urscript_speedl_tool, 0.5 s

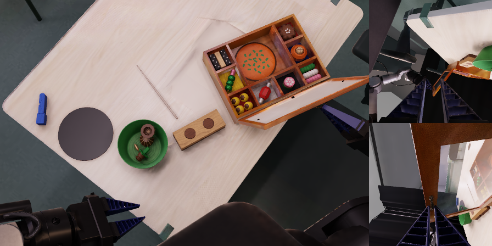R 291 891 278, -78 -13 61, -6 99 13, 10. L -99 977 73, 81 54 21, -42 29 86, 28. Camera 1105, 0 96 27, 100 0 0

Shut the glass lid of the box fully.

speedl(in_tool([0.015, -0.006, 0.030, 0.10, 0.00, -0.05]), a=5) # right
rq_move(233) # right
speedl(in_tool([0.000, 0.000, 0.000, 0.00, 0.00, 0.00]), a=5) # left
rq_move(185) # left
